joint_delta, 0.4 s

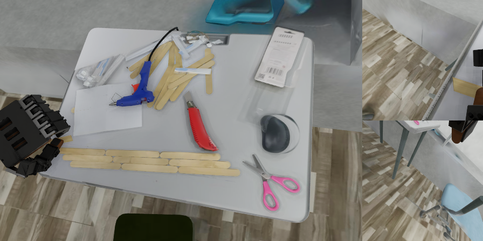R joints 85 -98 57 70 -104 -126 -42, 335 -560 118, 79 -1 -61, 3 100 1, 150, tips -94 -46 167, -184 -207 116, -160 -231 111, -38 -91 42, -19 -109 35. L joints -143 -48 9 50 -77 49 -166, 624 318 7, 26 8 -96, 95 -19 25, 10, tips -98 86 136, -81 92 135, -54 105 135, -37 91 43, -18 109 35. Camera 435 -242 727, 34 28 -90, 21 -95 -22

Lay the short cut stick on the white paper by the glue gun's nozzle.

Rt500500500i500500500m501500501r500500500l500500500 L478489567488455527500499t500500500i500500500m499501500r500500499
